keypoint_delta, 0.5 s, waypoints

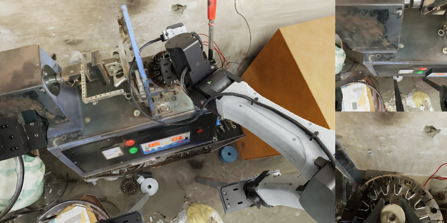R 9 529 330, -30 61 74, 93 0 37, 16. L -296 399 82, -13 88 45, 96 1 27, 98. Camera 1015, 0 96 29, 100 0 0

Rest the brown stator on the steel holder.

R503502497520502508490501495 L500500500
